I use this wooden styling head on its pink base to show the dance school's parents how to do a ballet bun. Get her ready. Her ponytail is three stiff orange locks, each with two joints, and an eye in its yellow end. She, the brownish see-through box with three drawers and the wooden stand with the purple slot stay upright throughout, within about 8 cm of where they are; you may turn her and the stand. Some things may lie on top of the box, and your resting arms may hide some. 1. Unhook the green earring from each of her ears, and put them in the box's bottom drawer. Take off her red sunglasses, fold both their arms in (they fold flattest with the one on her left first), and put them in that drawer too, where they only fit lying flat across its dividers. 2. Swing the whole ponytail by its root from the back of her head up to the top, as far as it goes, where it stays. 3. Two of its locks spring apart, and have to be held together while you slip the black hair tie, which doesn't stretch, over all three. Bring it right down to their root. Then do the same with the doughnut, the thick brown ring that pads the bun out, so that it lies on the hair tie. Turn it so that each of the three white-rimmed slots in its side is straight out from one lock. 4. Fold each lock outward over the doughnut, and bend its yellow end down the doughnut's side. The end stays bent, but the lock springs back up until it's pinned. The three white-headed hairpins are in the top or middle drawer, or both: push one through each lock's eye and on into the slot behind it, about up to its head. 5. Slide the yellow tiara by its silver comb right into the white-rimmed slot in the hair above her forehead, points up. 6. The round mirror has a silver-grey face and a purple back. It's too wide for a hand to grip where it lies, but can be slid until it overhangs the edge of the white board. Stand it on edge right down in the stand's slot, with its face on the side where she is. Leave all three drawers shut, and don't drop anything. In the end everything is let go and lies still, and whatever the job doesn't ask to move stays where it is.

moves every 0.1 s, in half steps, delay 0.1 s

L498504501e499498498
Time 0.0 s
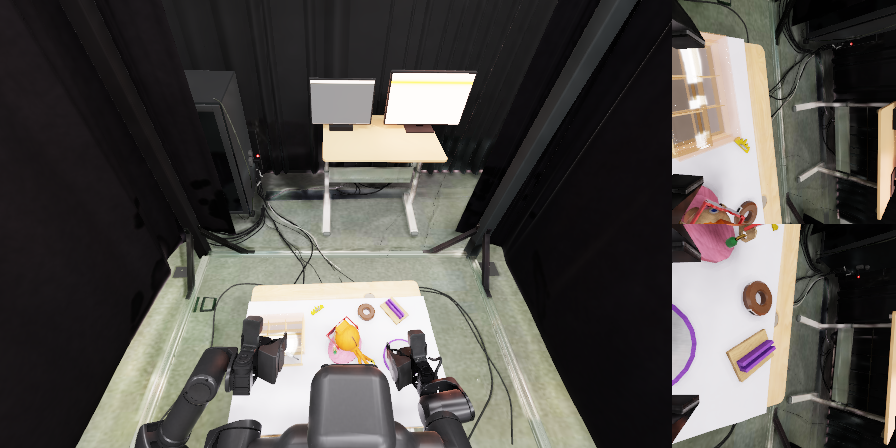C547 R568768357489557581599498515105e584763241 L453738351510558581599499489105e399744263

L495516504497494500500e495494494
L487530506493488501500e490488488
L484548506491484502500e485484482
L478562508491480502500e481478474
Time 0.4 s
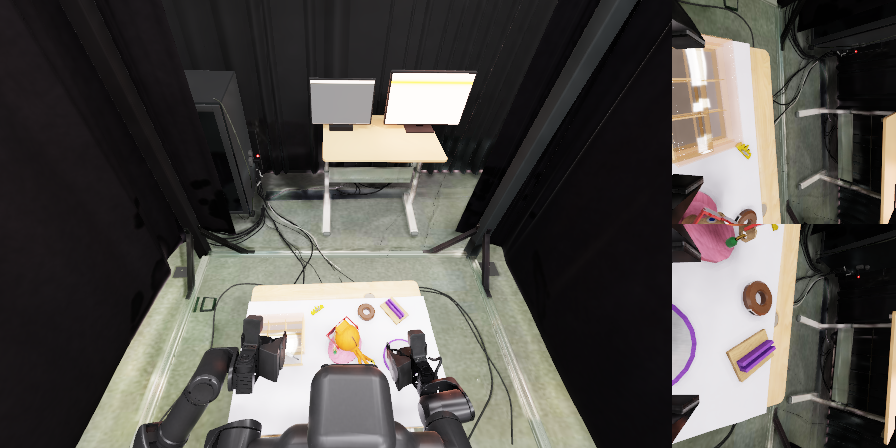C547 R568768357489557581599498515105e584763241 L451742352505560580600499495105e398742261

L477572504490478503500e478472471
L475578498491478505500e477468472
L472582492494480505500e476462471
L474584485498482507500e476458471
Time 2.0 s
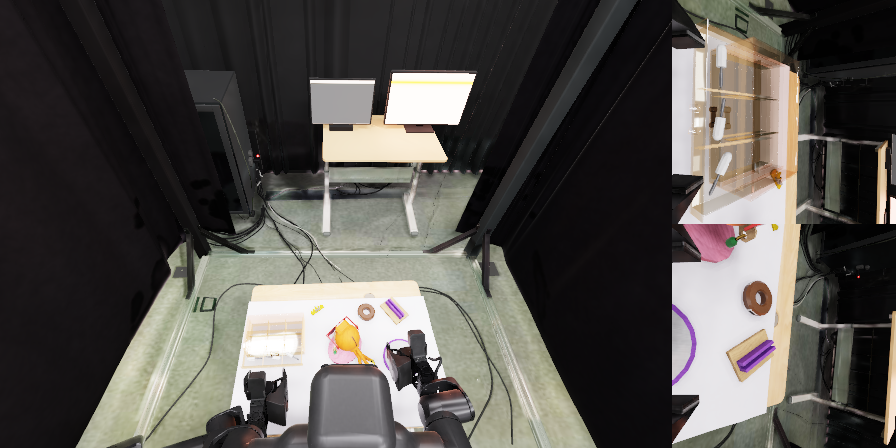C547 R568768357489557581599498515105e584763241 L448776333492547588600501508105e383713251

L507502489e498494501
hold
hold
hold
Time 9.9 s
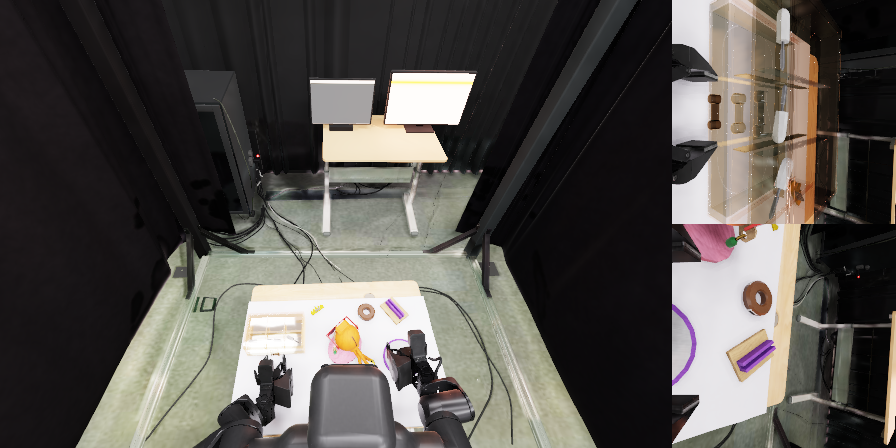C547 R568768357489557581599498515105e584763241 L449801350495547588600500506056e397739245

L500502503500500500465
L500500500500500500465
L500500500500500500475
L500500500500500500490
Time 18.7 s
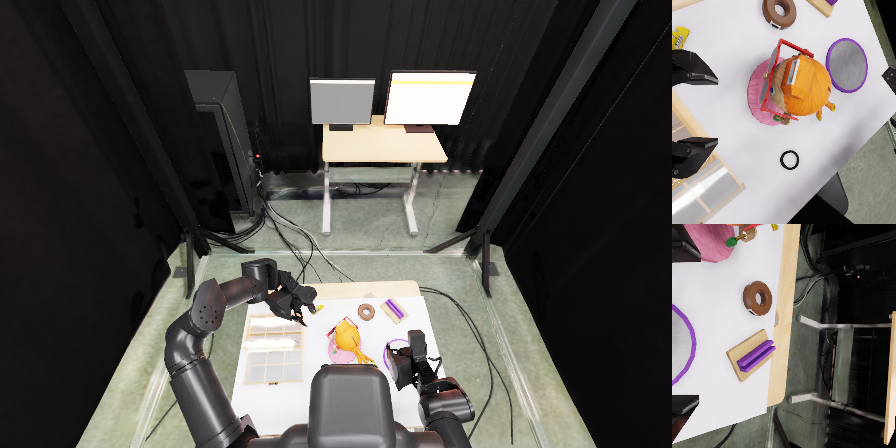C547 R568768357489557581599498515105e584763241 L486761370545585472445501416050e422671323

L597496507490526488500e558572540
L581496503491522489500e551566530
L562496500494516490500e541554521
L546496498494512490500e530540514
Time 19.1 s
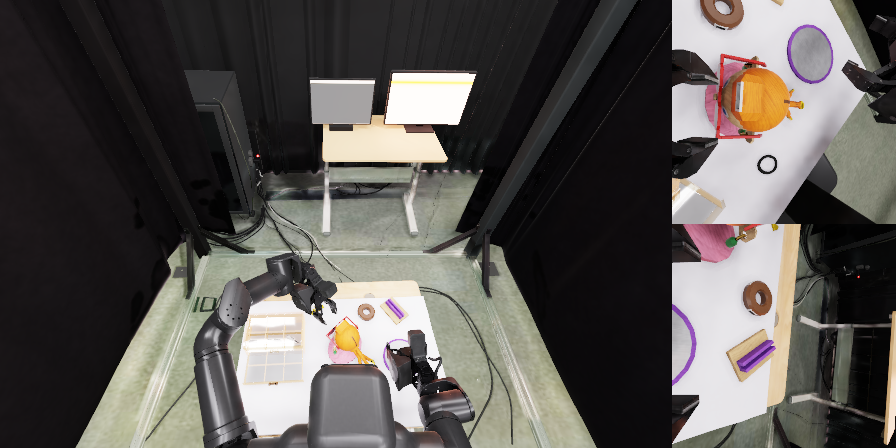C547 R568768357489557581599498515105e584763241 L504760371544579457431499428050e433684331

L526498499495506494500e519526507
L513500503e508512504
L503498503
hold
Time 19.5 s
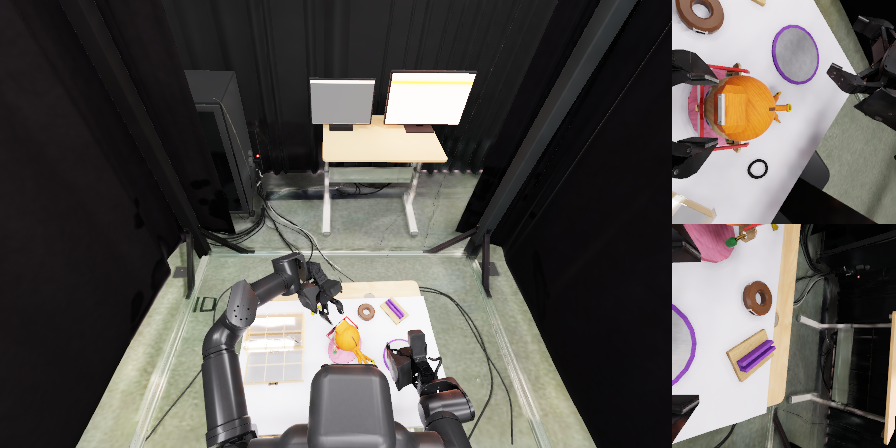C547 R568768357489557581599498515105e584763241 L508760371544576453428500431050e437689332

hold
hold
L501500502500500500526
L500500500500500500526
L500500500500500500518
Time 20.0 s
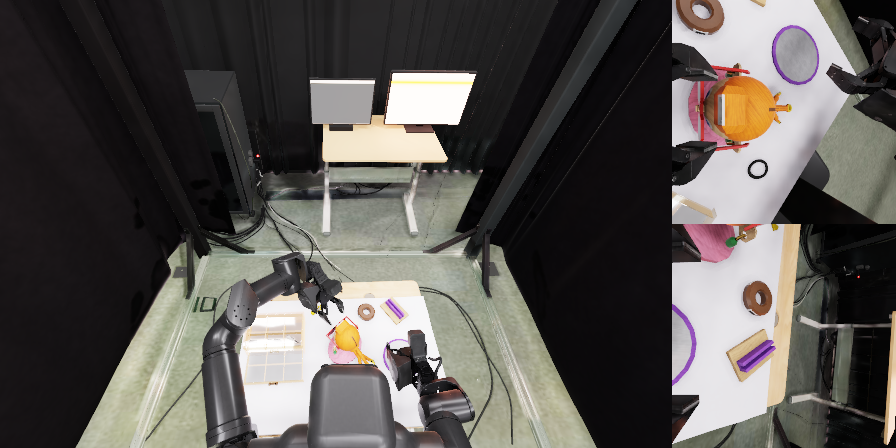C547 R568768357489557581599498515105e584763241 L508760371544576453428500431064e437689332

L500500500500500500505
hold
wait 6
L506508495
L511518488
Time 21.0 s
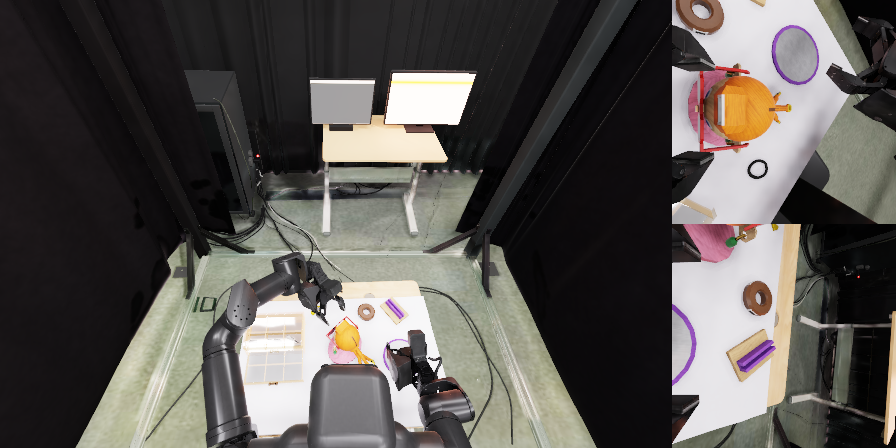C547 R568768357489557581599498515105e584763241 L509760371545576454428500431075e437689332

L514524483
L513524481
L514524483
L514524483
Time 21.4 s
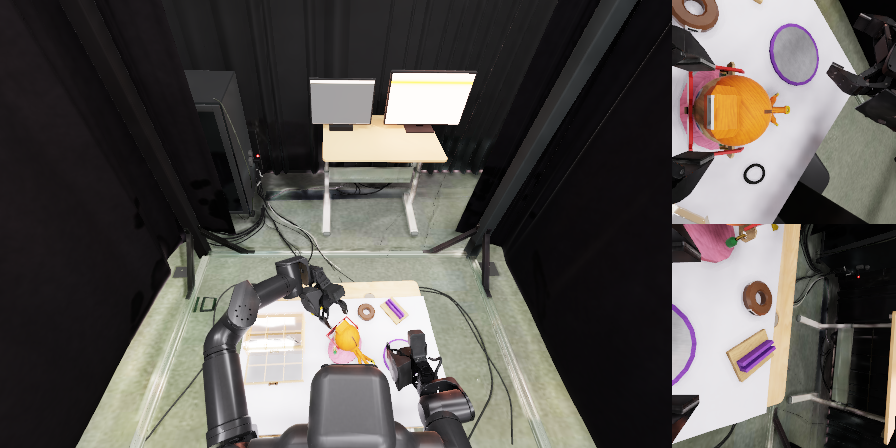C547 R568768357489557581599498515105e584763241 L511764368545576454428500430075e438690333

L514524483
L511524483500500500500
L508516488500500500468e493510498
L501508492498500501468e493508498
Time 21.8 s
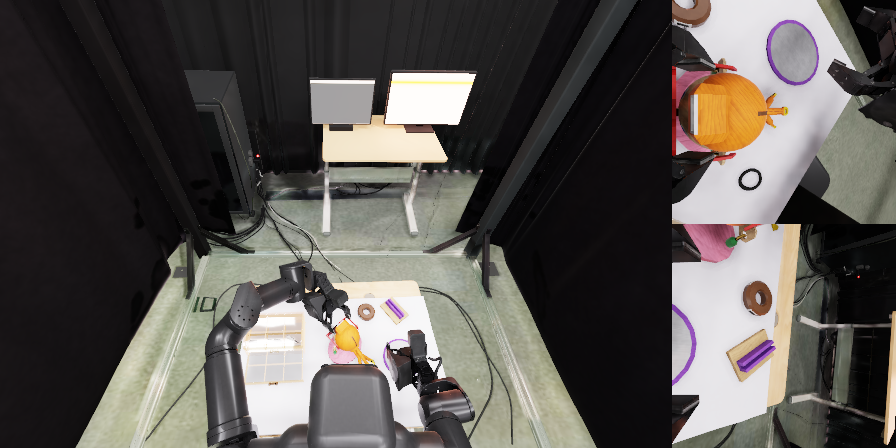C547 R568768357489557581599498515105e584763241 L514768366545577454428500430071e438691333

L500498497500500500476
L500498500500500500488
L500498500500500500488
L500498500500500500488
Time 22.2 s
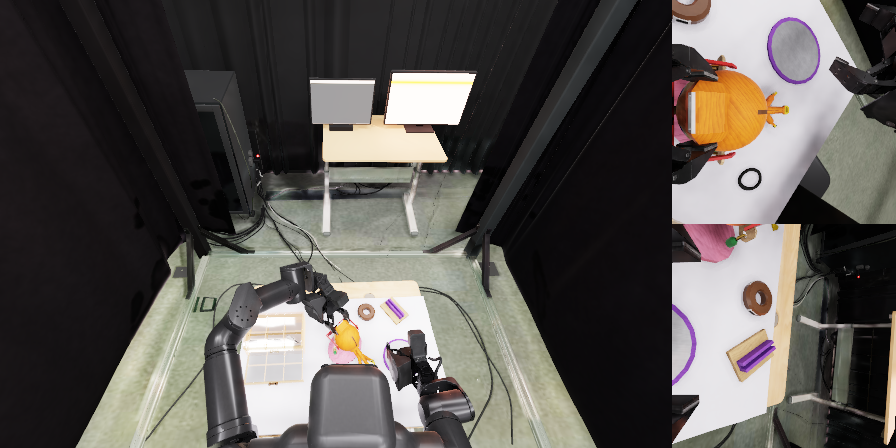C547 R568768357489557581599498515105e584763241 L514769365545577454429500430056e438692333

L500498500
L500498500
L500498494500486500490
L499496490500470500490
L500496487500464500490
L500496484500466500490
L503496485500466500490
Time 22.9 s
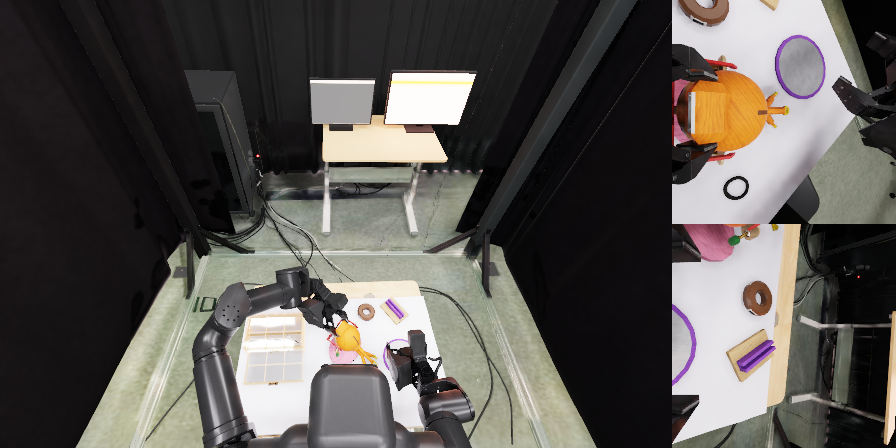C547 R568768357489557581599498515105e584763241 L514769364553577464445500417056e430687330

L504496486500464500490
L504496486502464499490
L501496486502464499490
L503496485499466498490
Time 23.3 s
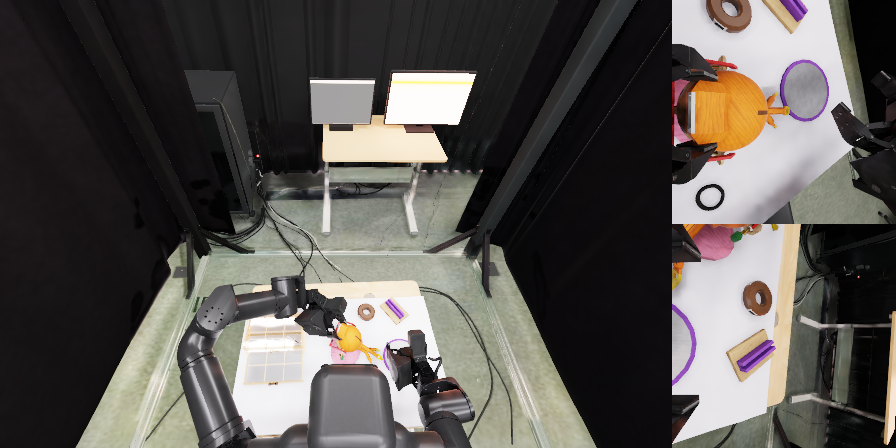C547 R568768357489557581599498515105e584763241 L514769361560577480469500405056e423682326

L504496486499466498490
L506496485500464500490
L504496483500464500490
L507496484502466499490
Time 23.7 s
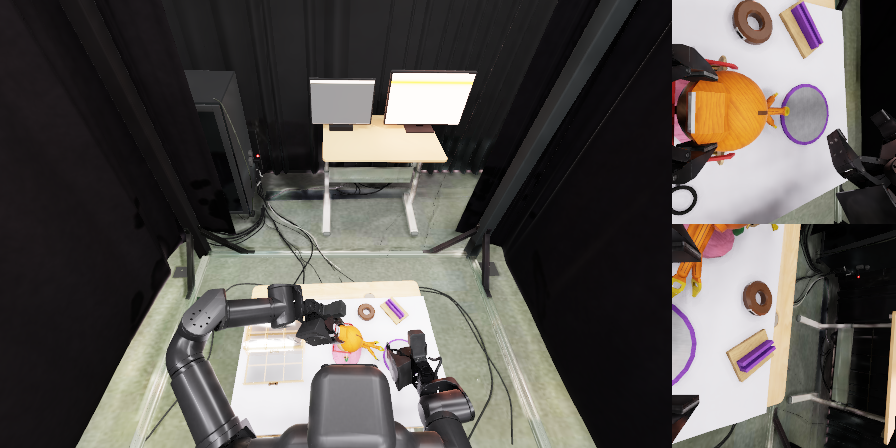C547 R568768357489557581599498515105e584763241 L514769359564577496495500400056e417680323

L507496486502466499490
L507496486502466499490
L505496488502466499490
L508496488500464500490
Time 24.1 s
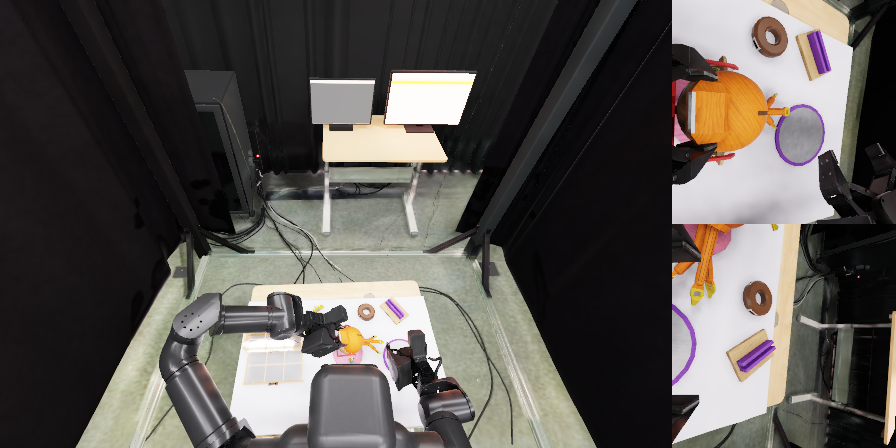C547 R568768357489557581599498515105e584763241 L515769356562577513521500402056e414680321

L508496488500464500490
L509496489502466499490
L509496489500466497490
L509496489500464497490
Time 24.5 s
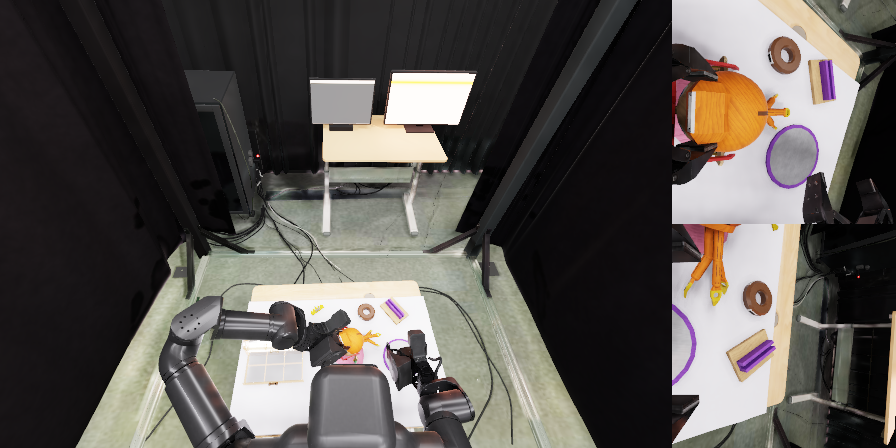C547 R568768357489557581599498515105e584763241 L516769354556577529545500411056e414682321

L511496488502464499490
L514496486502466499490
L515496487502466499490
L515496490500466497490
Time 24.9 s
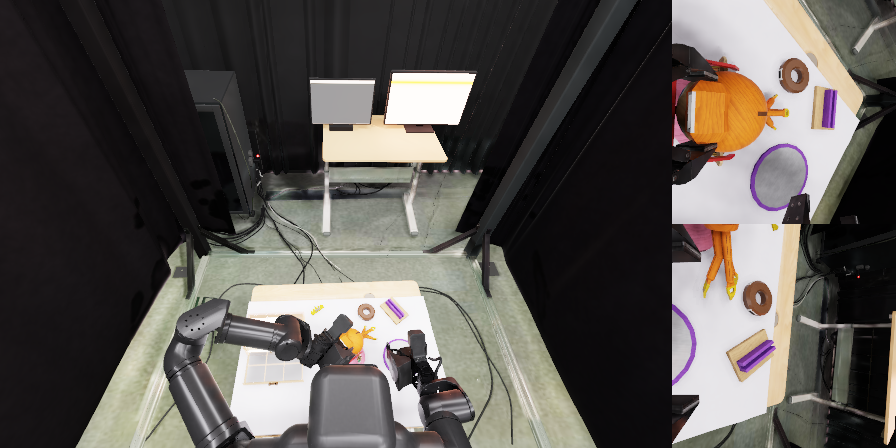C547 R568768357489557581599498515105e584763241 L517769352548577541565500424056e415685322

L514496491502464499490
L514496491502464499490
L514496491502466499490
L512498495502464499490
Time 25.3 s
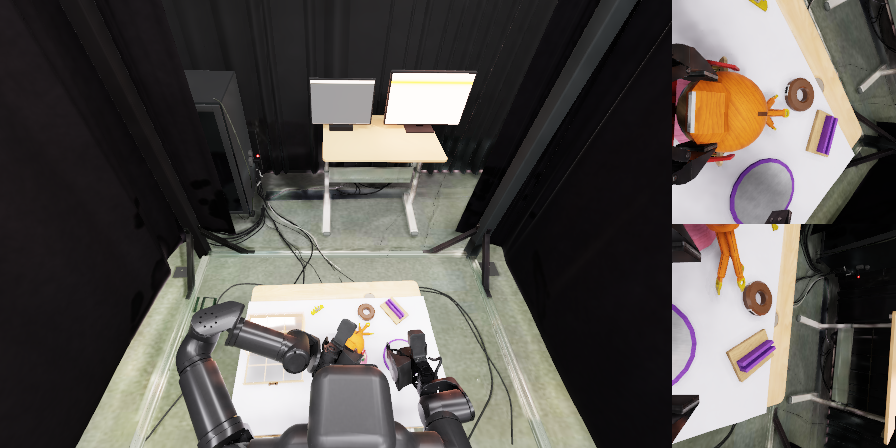C547 R568768357489557581599498515105e584763241 L519769349534577554584501446056e421692326

L510500494502462499490
L509500495500478497520
L506498498500496497520
L503498500500500500516
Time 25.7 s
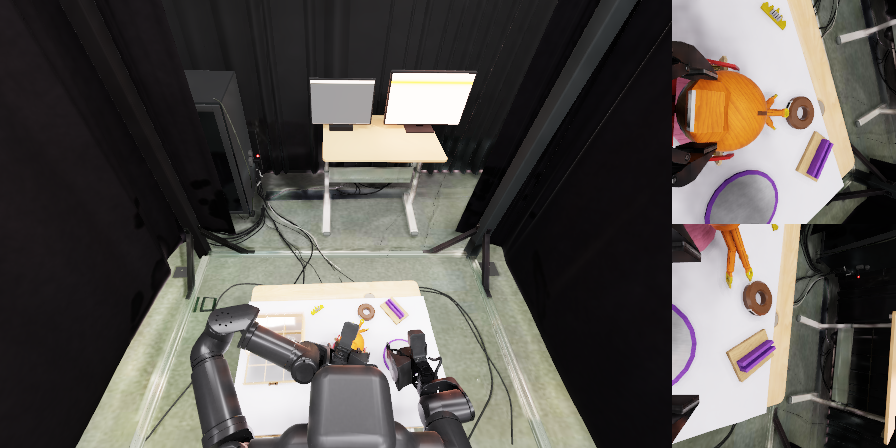C547 R568768357489557581599498515105e584763241 L521768348524577559593500463064e427698329

L498500501501500502505
hold
hold
L499504498
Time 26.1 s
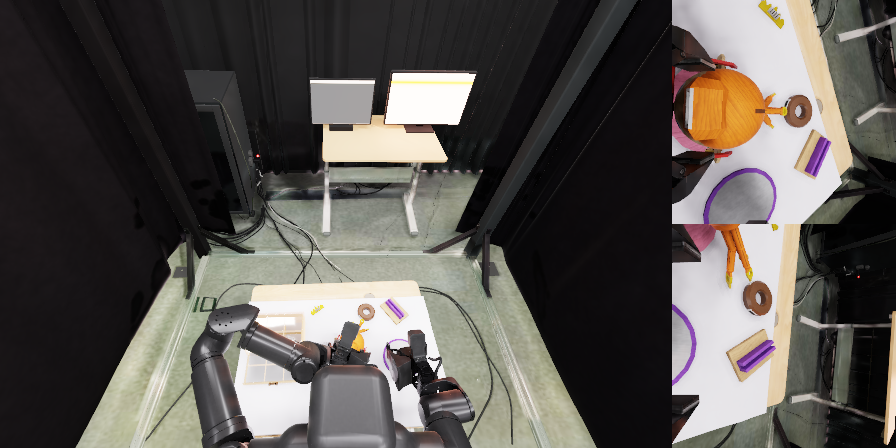C547 R568768357489557581599498515105e584763241 L521768348524576560593500463074e427697329

L496494493
L493484485
L493476482
L494474484
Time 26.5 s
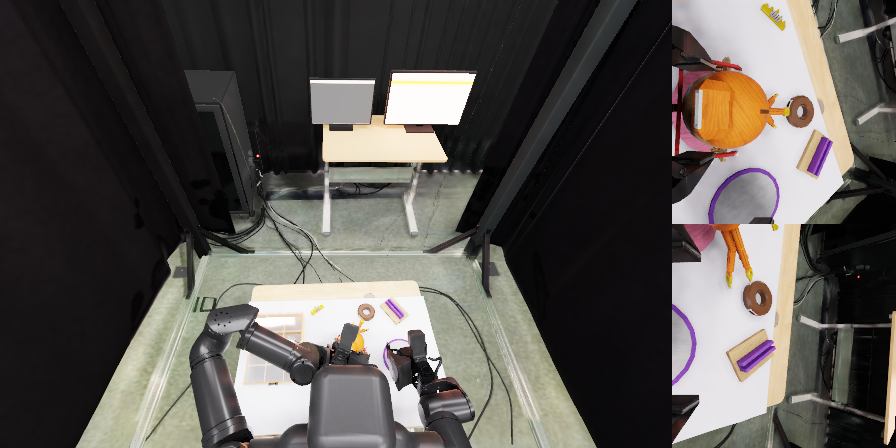C547 R568768357489557581599498515105e584763241 L520767346524577560593501462074e426696329

L493474482e500468500
L493474482e501462502
L495476481
L494482484
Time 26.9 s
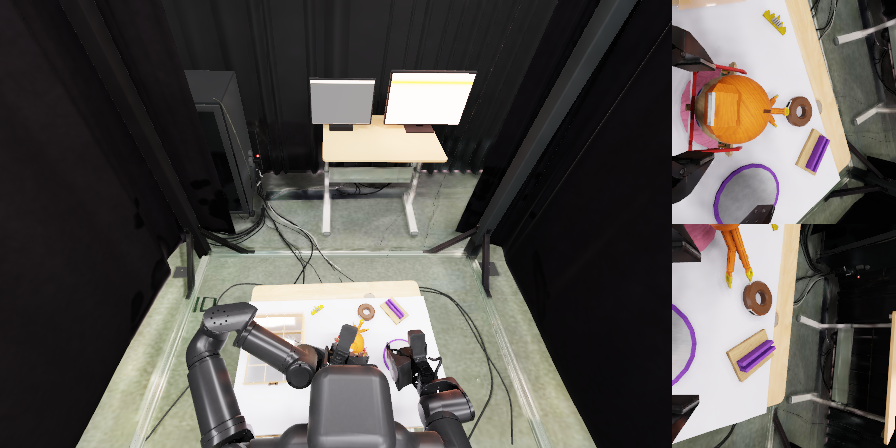C547 R568768357489557581599498515105e584763241 L519762343524576560593500463074e426692329

L498490491
L500496500e503486500
Le503488500
hold
